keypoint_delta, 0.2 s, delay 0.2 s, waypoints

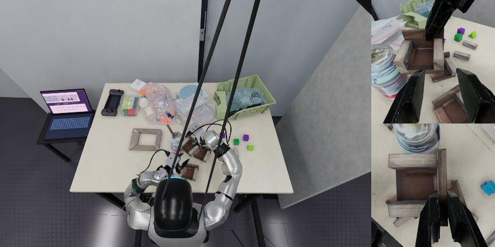R 43 876 461, -34 88 34, 70 0 71, 9. L -17 871 374, 66 30 69, 72 -1 -69, 37. Camera 1034, -1 84 55, 100 1 0

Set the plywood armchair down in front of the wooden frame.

R499493502496494506489495500 L499500501504499497497499503
